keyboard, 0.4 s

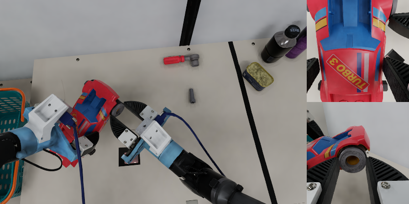R -89 537 160, -75 12 65, 65 -1 76, 39. L -200 548 135, 37 82 44, 76 0 -65, 94. Camera 723, -1 94 33, 100 1 0

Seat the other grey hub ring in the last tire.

R> d3 f2 w1 q1 x13 L> x41
